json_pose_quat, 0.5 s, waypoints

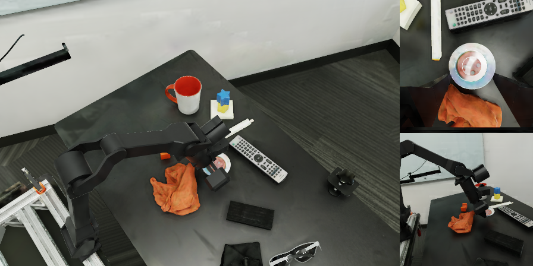R 399 -62 52, 33 -4 -94, -16 -99 -1, 79. Camera 78 -380 936, 36 40 -84, 75 -67 0
{"arm": {"position": [0.399, -0.062, 0.052], "rotation": [0.009, 0.982, -0.079, 0.170], "gripper": 0.079}}

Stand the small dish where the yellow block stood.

{"arm": {"position": [0.400, -0.062, 0.033], "rotation": [0.013, 0.982, -0.077, 0.171], "gripper": 0.066}}
